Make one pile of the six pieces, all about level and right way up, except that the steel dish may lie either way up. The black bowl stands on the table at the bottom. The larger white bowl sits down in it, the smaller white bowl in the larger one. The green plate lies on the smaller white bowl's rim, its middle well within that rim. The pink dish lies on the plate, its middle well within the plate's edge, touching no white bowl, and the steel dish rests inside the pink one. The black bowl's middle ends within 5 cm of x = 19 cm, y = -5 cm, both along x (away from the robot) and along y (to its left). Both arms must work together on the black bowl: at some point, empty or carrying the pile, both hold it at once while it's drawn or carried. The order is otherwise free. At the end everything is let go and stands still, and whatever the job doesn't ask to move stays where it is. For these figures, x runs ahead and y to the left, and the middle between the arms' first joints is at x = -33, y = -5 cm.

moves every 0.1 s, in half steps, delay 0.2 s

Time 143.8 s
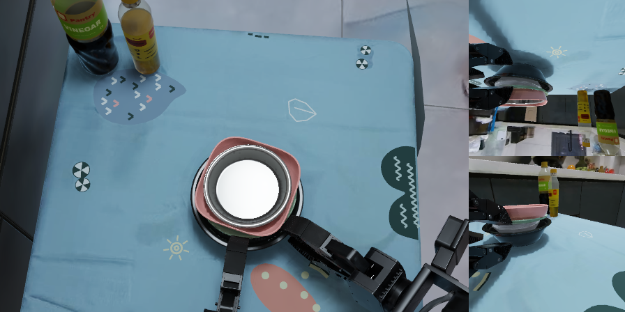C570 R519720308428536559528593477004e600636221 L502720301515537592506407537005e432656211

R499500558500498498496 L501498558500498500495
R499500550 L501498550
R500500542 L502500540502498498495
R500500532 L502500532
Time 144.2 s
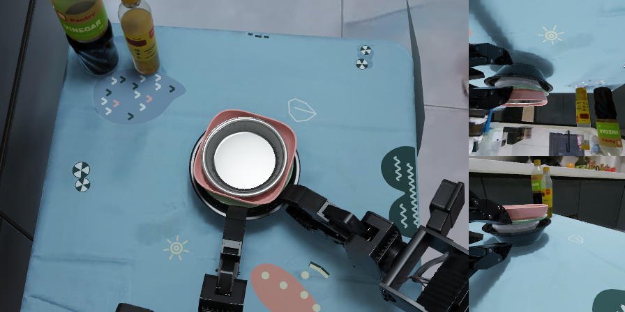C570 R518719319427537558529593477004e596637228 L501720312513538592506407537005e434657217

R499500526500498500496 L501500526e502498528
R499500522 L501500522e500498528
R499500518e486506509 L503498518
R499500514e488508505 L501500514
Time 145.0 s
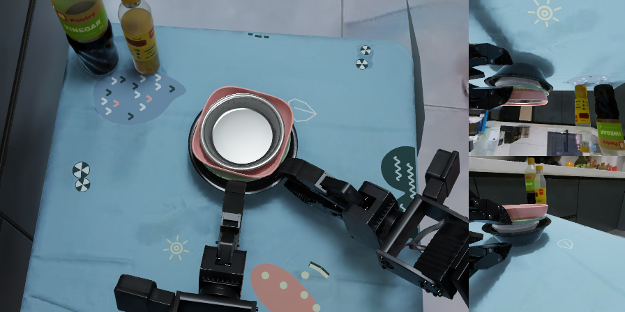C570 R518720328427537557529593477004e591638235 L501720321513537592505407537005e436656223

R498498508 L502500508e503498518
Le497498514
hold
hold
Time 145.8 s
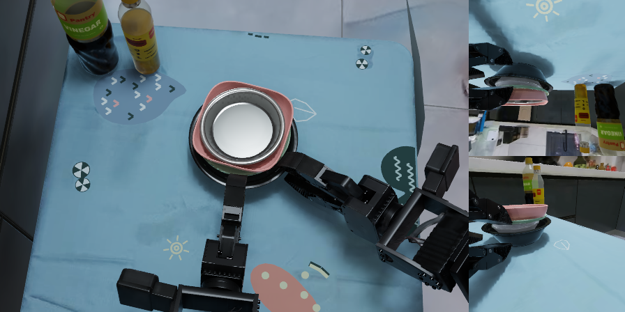C570 R518720330427537557529593477008e590638236 L501720322512537592505407537009e436656226

R529488484 L492486472
R533484476 L494482464
R523490485 L497490476
R527470482502502500512 L494470468500500500512
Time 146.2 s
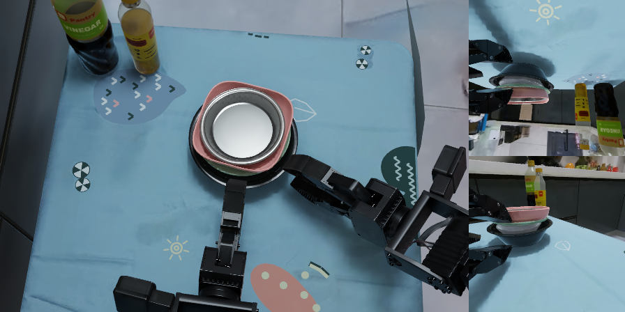C570 R521717327426537556529593477012e593637234 L501718319513537592505407537013e434656224

R537444474502502502512 L490444457500498500512
R533460482500500500509 L498460466500500500509
R508486496 L501488488
R498496498 L496498500
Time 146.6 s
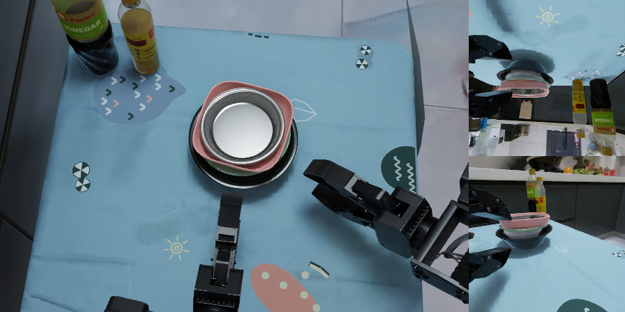C570 R527711323427537557529593477021e600633229 L500711312512538592505407537022e430656221

R502500502 L496496502
L496496502
L496496504
L498498502
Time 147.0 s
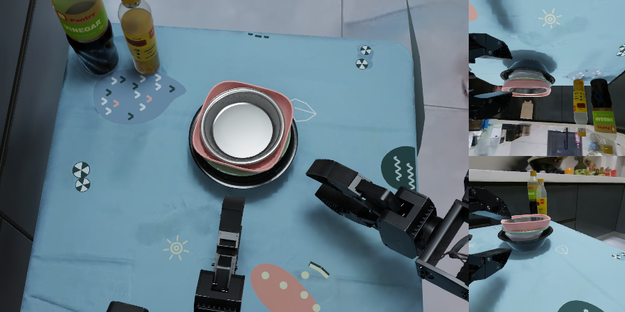C570 R527710323426537556529593477023e602632228 L500711311513538592505407537024e429656221

hold
hold
hold
hold
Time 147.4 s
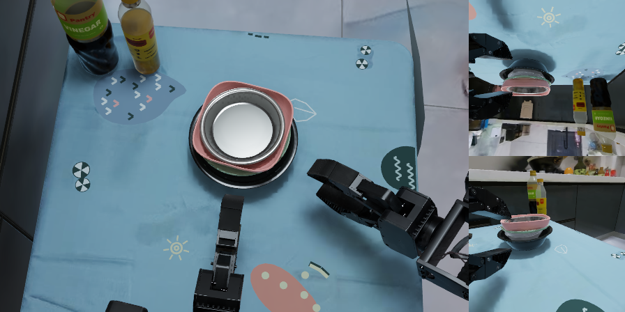C570 R527710323426537556529593477023e602632228 L500710311512537592505407537024e429656221

hold
hold
hold
hold
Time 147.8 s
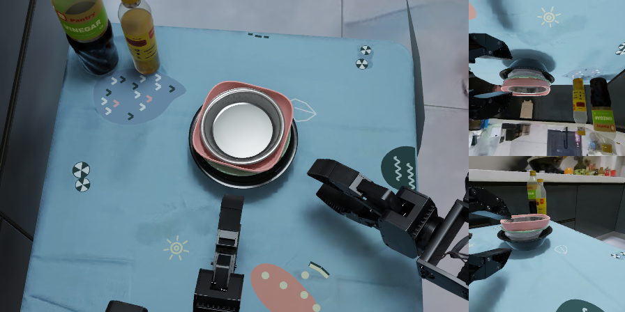C570 R527710323426537556529593477023e602632228 L500710311512537592505407537024e429656221

hold
hold
hold
hold
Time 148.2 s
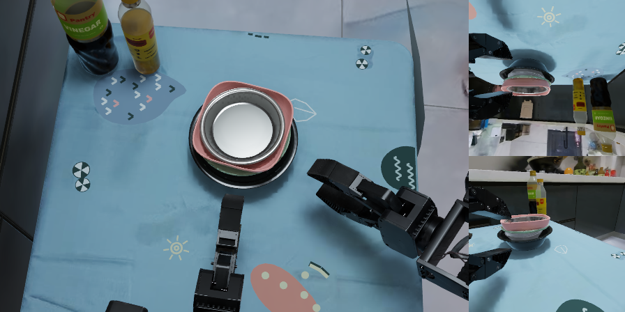C570 R527710323426537556529593477023e602632228 L500710311512537592505407537024e429656221

hold
hold
hold
hold
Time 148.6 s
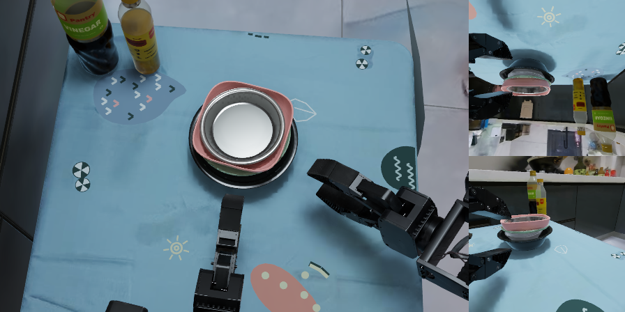C570 R527710323426537556529593477023e602632228 L500710311512537592505407537024e429656221

done
